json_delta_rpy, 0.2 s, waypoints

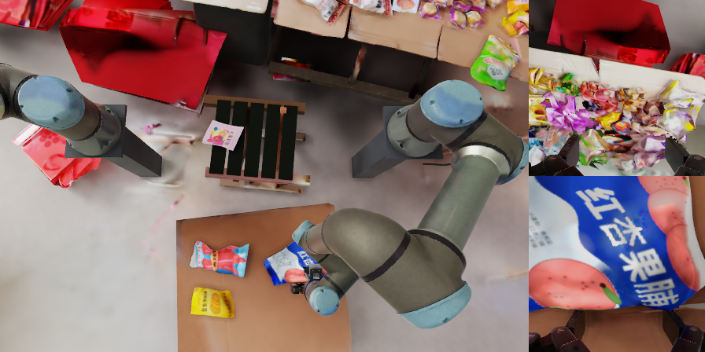R -473 -195 165, 0 0 -100, 2 -100 0, 80. L 374 510 930, 51 -2 -86, 1 100 -2, 87. Camera -304 -23 1426, 18 -1 -98, 0 -100 1

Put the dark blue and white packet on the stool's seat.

{"right": {"position": {"x": 4.2, "y": 11.7, "z": 0.1}, "rotation": {"roll": 0.0, "pitch": 0.0, "yaw": -6.6}}, "left": {"grip": 1.00}}
